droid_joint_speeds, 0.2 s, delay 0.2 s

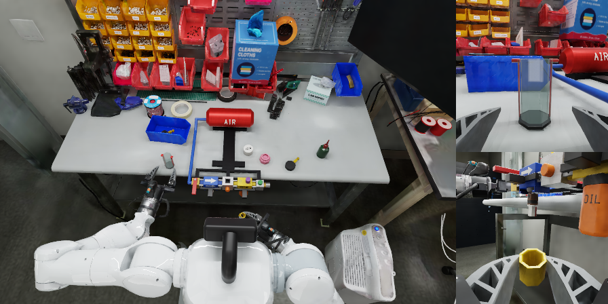R joints 58 57 -101 -97 23 -33 40, 298 -52 -76, 56 83 1, 83 -56 1, 23. L joints 108 -7 -52 -112 -52 -47 30, 458 296 25, 98 -18 2, -18 -98 0, 70. Camera -143 2 1061, 56 2 -83, 5 -100 1

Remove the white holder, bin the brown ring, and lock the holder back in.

[0.00, 0.00, 0.00, 0.00, 0.00, 0.00, 0.00, 1.00, 0.18, 0.19, 0.16, -0.05, 0.55, -0.17, 0.22, 0.43]
